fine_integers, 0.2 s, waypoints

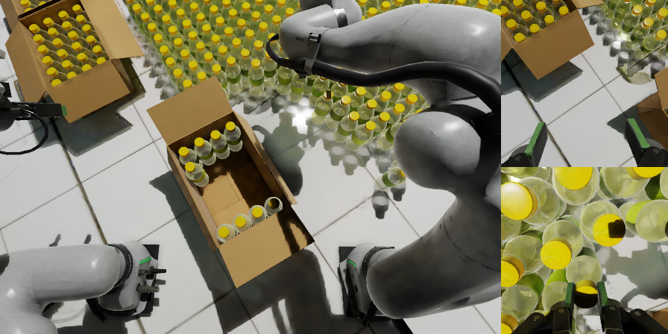R 615 -180 170, -1 0 -100, -100 -10 1, 30. L 349 446 403, 48 1 -88, 1 -100 0, 91. Camera 59 -45 929, 28 4 -96, 1 -100 -4
61508,-17987,16968,23250,-21060,-104,2969,34874,44555,40264,-30383,-167,-7815,9080

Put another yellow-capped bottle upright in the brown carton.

61637,-17852,16766,23289,-21090,-17,4,34874,44554,40268,-30382,-166,-7816,9080
